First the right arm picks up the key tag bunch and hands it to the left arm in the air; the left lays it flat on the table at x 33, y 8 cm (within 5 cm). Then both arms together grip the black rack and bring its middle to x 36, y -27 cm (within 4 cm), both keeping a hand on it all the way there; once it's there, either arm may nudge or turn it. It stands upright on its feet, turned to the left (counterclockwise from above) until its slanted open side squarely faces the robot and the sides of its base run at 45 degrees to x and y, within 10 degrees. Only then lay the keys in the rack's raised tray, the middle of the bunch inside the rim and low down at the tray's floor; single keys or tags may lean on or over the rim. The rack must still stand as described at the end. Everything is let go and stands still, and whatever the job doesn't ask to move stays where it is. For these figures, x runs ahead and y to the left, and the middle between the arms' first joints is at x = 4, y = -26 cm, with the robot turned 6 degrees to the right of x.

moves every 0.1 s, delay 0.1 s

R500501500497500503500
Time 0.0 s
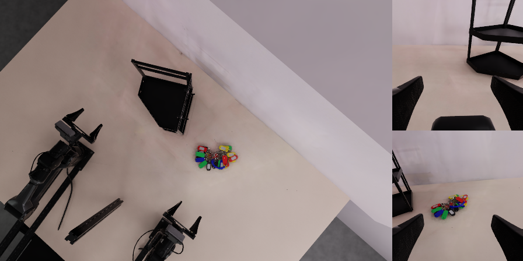C587 R495773181559525577577511437100 L386774280560526575578500437100

R499501499494501507500
R499501499490501512487
R499499499488502516487
R502499501485503519485
R503499502484505521490
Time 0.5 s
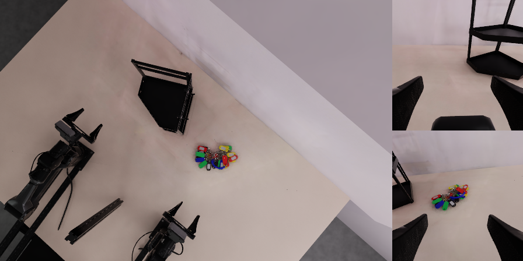C587 R494775181555542573575514436085 L386774280560526575578500437100

R507500505485505521488
R509501508486506521492
R514503512488506519490
R517505514489506518493
R520507517491506518492
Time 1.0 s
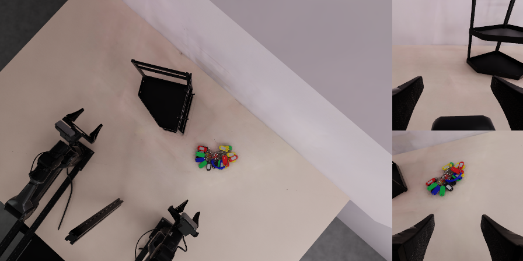C587 R497776184542570557566520427067 L386774280560526575578500437100

R522508519491506517494
R525509521493506518492
R526510522493507518494
R528511524495507520492
R528511526496507520494
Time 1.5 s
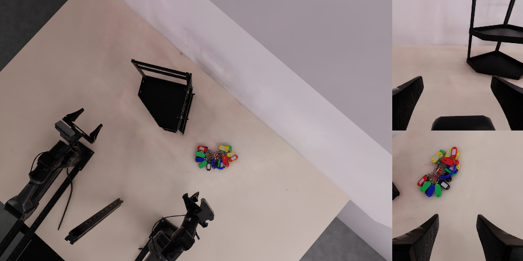C587 R506780193526586544552526419053 L386774280560526575578500437100

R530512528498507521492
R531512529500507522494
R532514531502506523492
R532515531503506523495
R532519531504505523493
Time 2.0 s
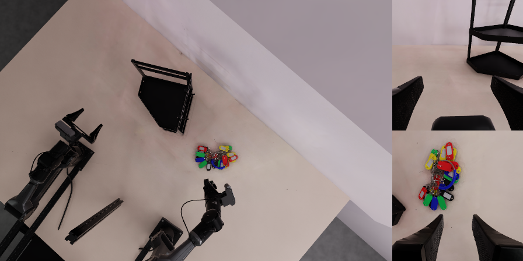C587 R519786205502592540532537413040 L386774280560526575578500437100

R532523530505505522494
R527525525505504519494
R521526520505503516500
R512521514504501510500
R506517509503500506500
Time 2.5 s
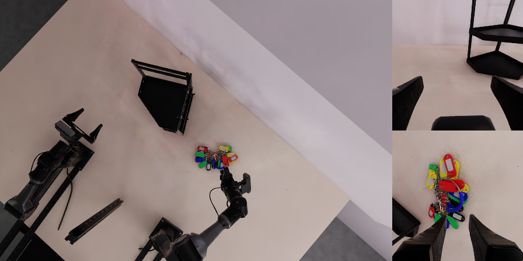C587 R531797216482587545514548413031 L386774280560526575578500437100

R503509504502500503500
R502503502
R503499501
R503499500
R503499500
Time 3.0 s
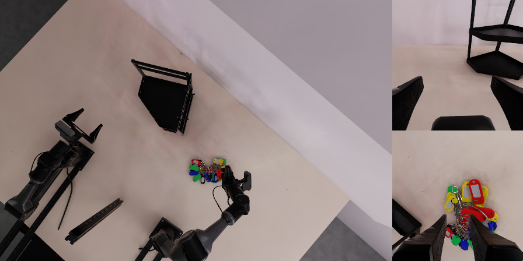C587 R531801218478586547511550414031 L386774280560526575578500437100

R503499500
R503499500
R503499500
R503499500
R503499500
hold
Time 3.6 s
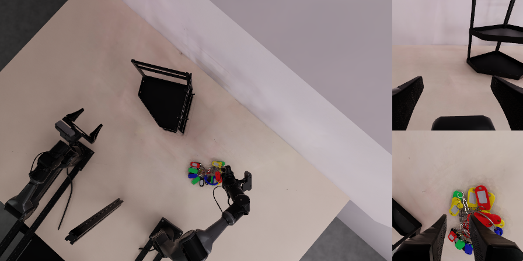C587 R532800218479586547511550414031 L386774280560526575578500437100

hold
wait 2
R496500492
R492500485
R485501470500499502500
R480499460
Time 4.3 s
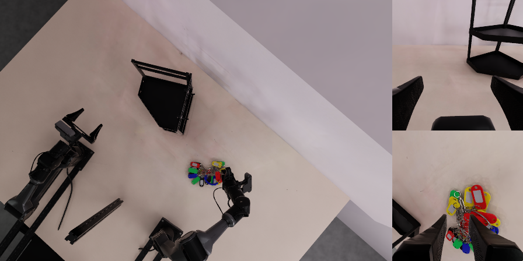C587 R532801216478585547511550414031 L386774280560526575578500437100

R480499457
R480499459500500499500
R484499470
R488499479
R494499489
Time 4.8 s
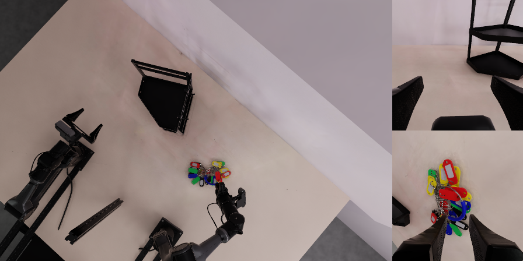C587 R524801200477585547511551414031 L386774280560526575578500437100

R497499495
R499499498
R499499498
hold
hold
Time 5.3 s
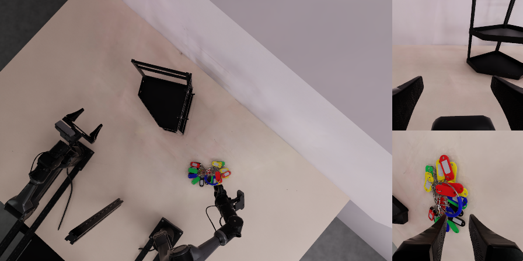C587 R523801198477585548511551415031 L386774280560526575578500437100

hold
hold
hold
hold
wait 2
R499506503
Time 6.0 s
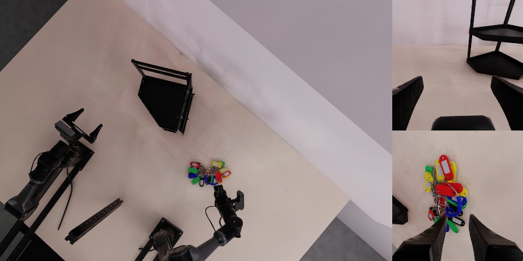C587 R523800197478585548511551415031 L386774280560526575578500437100

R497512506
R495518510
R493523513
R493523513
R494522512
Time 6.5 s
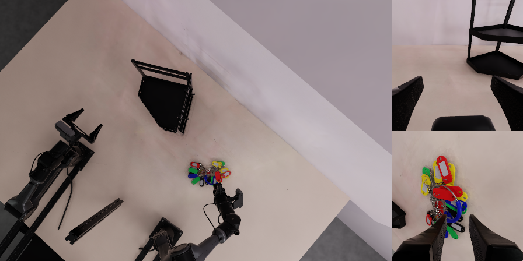C587 R523804199480585548511551415031 L386774280560526575578500437100

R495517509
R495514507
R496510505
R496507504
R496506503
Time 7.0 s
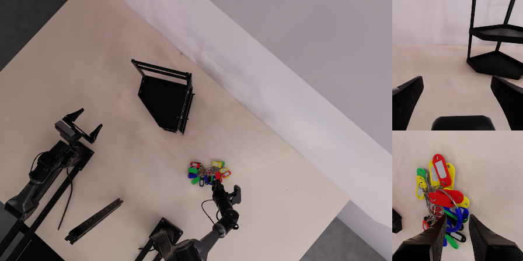C587 R522810202480585548511551415031 L386774280560526575578500437100

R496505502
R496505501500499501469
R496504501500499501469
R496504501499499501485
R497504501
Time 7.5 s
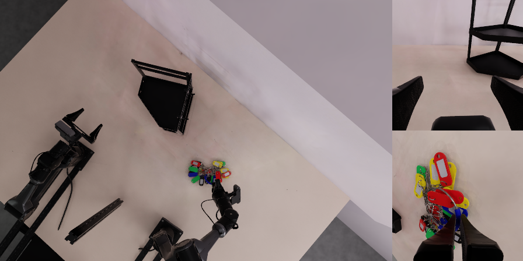C587 R521810203480585548512551415005 L386774280560526575578500437100

R497504501
R497504501
R497504501
R497504501
R497503501
R498503500
R498503500
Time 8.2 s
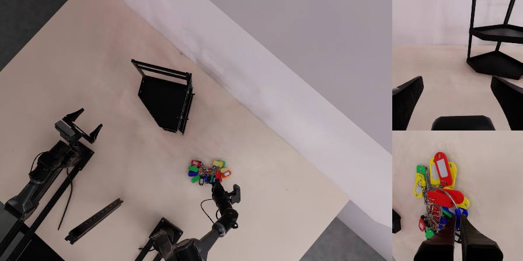C587 R521810203480585548512551415005 L386774280560526575578500437100

R498503500
R498502500
R498503500
R498503499
R498502499
R498502500
R498503500
R498503499
R498494500 L500500500494499500495
R498485501 L500501500489498499495
R488472508498498501496 L500500499478496498485
R478461514497495500496 L500498499470493497488
R461460526495493499496 L505499497461490496479
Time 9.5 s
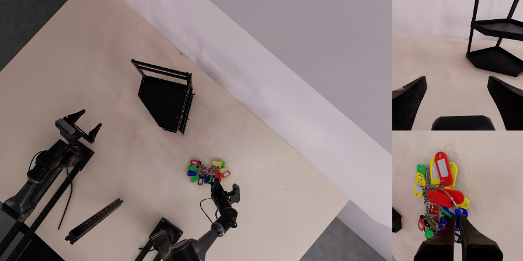C587 R519807204479587545512548413005 L386775280558537572579492440088

R449465532493493498496 L509502495456488495484
R439475533493492497497 L523505486455491493478
R458484521496495498497 L523504485467494494485
R458489519497496496497 L532506478466495494493
R452491520499496495497 L540504472461492495489
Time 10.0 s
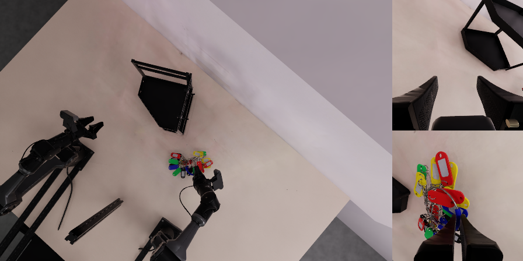C587 R498797215477591535523540411005 L392777275556568548583458462056

R440490525500495494497 L551500463454489494489
R434488524502494494497 L555496456451485494486
R434486523504495495497 L556494452450483496491
R435482524507497497497 L556493447450481500488
R437478527510499498497 L556493443450481503491
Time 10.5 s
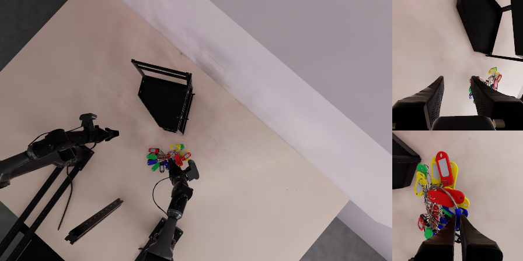C587 R472794224480592532534538414005 L413777260556582508582443509037

R447478525511501499497 L549498447457483506491
R456479524511501500497 L542502453464486507495
R471481520509501500497 L529505466477491506500
R481483518508500500497 L521506477486494504500
R492486513507500500497 L512504488493497501500
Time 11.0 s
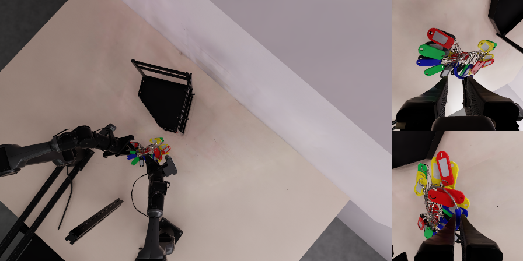C587 R451790230479590539535544418005 L430778242551583477580465549027

R498488510505500500497 L509500494496498500500
R500490508504501499497 L506498497
R501490507504501499497 L504498497
R501490507504501500497 L504498498
R502490508504500500497 L504498498
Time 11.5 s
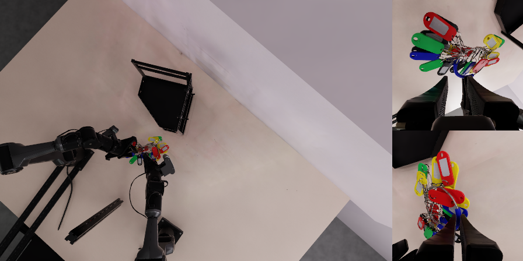C587 R449790231480589541535545418004 L431779241550583475579467551027

R502490507504500499497 L504498498
R501490507504499499497 L504498498
R501490507504500499497 L504498498
R502490507504500500497 L503498498
R501490508504500500497 L502498499
R501490508504500500497
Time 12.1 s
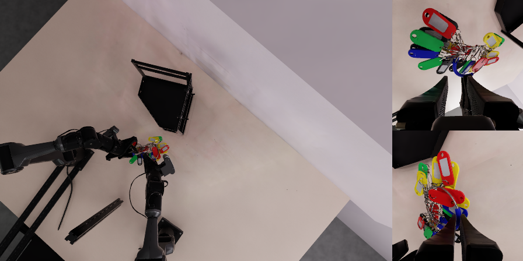C587 R449790231480589541535545418004 L432779240551582474579468552027

R501490507504500499497
R501490507504500499497
R502490507504500500497
R502490507504500500497 L504507497497500500500
R501490508504500500497 L508514494495501500500
R501490507504499500497 L512521492493502500500
R501490507504499500497 L512526492493503500500
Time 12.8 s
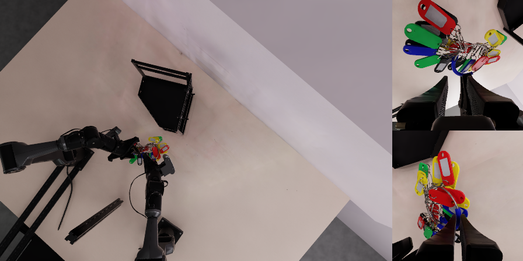C587 R449790231480589541535545418004 L434780239551581471579470554027

R501490507504499499497 L511526492496502500500
R501490507504500500497 L510524493
R501490507504500500497 L507518495
R501490507504500500497 L504514495
R501490507504500500497 L500510497
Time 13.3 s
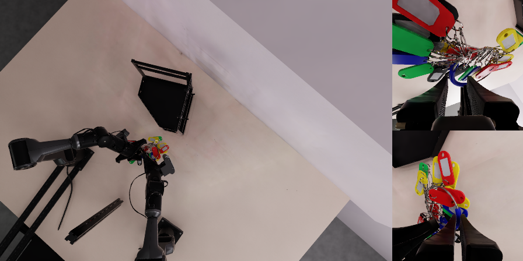C587 R449789231480589541536545418004 L440789236551579466579472554027

R501490507504500500497 L498508498
R501491507504500500497 L497506498
R501491507504500500497 L497505498
R501490507504500500497 L496505499500502501473
R501490507504500500497 L496505499500502501473
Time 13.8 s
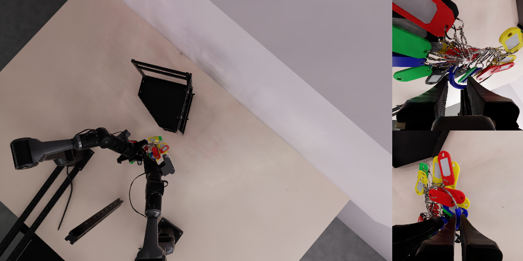C587 R449789231480589541536545418004 L441790236551579466579472554027

R500491506504500500497 L498503500501501500487
R499491506503499500497 L498503501501501500495
R499491506503499500497 L498503501
R499491505503499500497 L498503501
R499491505503499500497 L498503501
R499491506503499500497 L498503501
R499491506503499500497 L498502501
R499491505503499500497 L498502501
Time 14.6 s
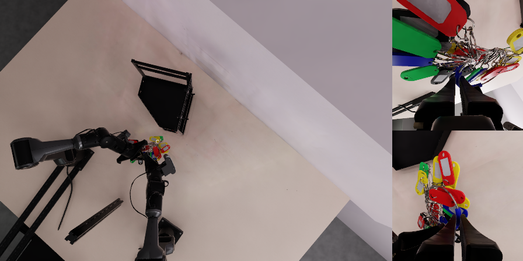C587 R450789232481589542535546418004 L440790235550579465580473554005

R499491506503499500497 L498502500
R499491506503499500497 L498502501
R499491505503499500497 L498502501
R499491505503499500497 L498502500
R499491506503499500497 L498502500
R499491506503499500497 L498502501
R499491505503499500497 L498502500
R499491506503499500497 L498502500
R499491506503499500497 L499502500
R499491505503499500522 L498502500
R499491506503500500522 L498502500
R499491506503500500514 L499502500
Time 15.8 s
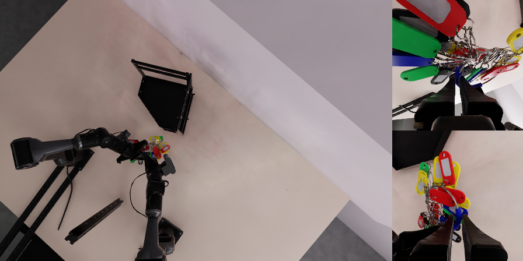C587 R450789232481589542535546418017 L440791235550579465580473553005

R499492505503500500500
R500492505503500500500
R500492505
R501488503503500500500
R502484502503500500500
R505477500504499499500
R507472497504497498500
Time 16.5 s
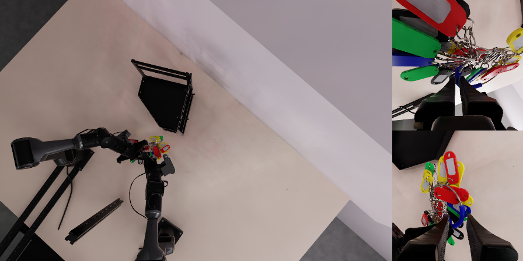C587 R450788232480588543535547419025 L440791235550579466580473553005

R514464498507492493500 L494501508499497501496
R522458500510488488500 L488503516498494501496
R526460507513485483505 L477507529497488502496
R527465511515483481505 L469508538496483502496
R527471515515482479506 L461510549496477502496
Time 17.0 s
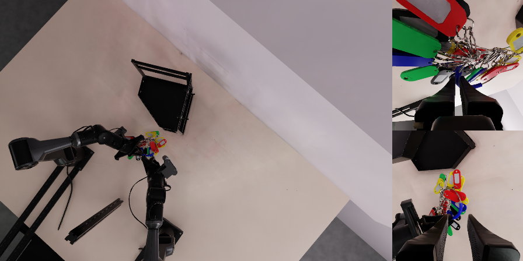C587 R455775233484585551550552430028 L435794242551580469575475561005

R527473519516482478500 L455511555496473502496
R527472522516483477500 L454508560498470502496
R528472523516484476500 L454505562499469502496
R528471523516484475507 L453501562500468502496
R528471523516485474507 L449500561502468503496
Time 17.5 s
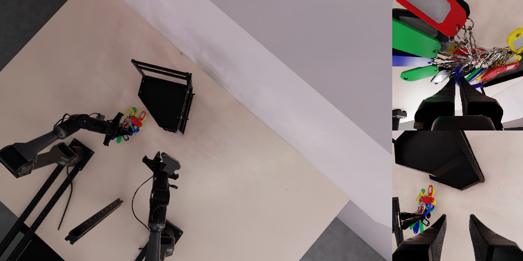C587 R464768240492578563578544455034 L416798268557582491543480588005

R527470522515485473514 L444504557502468504496
R527469521514486473511 L441508553502468504496
R527467517514487473519 L449514541501473503496
R526465513514488473515 L459519530502479503496
R523468513513490476512 L473522518501487502496
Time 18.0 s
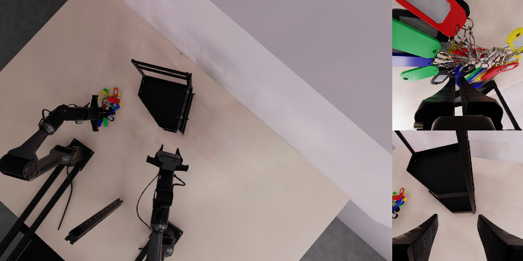C587 R474759247502567575596521479060 L394801290551584518502478598005

R520469513512492479506 L482523510500492501496
R515475513509495485500 L490518505500496501496
R511480513506498491500 L494514501
R508486510504499495500 L496510501
R506490506503500497500 L497507500
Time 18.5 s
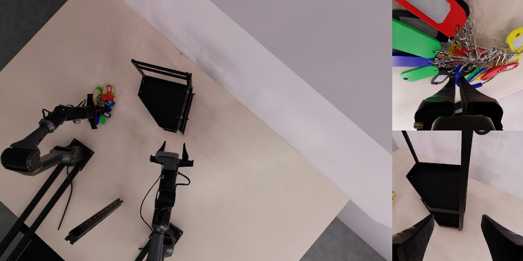C587 R479752251507558581599503490069 L388809293547585523493477597005

R506492504502500498500 L498504500499499500521
R505492503502501498500 L499502499499499500521
R505492503 L499502499499498500514
R504493503 L499502499
R504493503 L499502499
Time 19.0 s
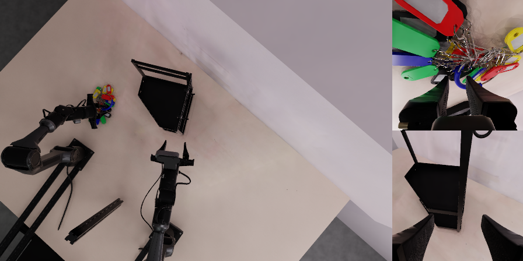C587 R479752252508557582600501490069 L387810294547585524493476597024

R503493503 L500502498
R503493503 L500502498
R503493503 L500502497
R503493503 L500502497
R503493503 L500502497
R503493503 L500501498
R503493503 L500501498
R503494503 L500501498
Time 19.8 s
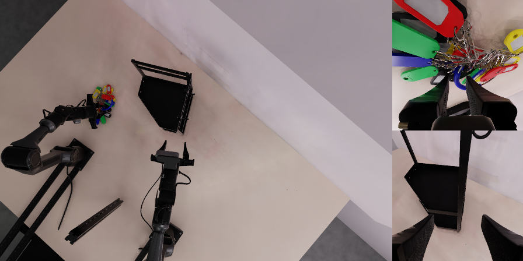C587 R480752252508557582599501490069 L387810294546585525492476597024

R502495502 L500501498
R502497501 L500501498
R502499501 L500501498
R502499501 L500501498
R502499501 L500501498
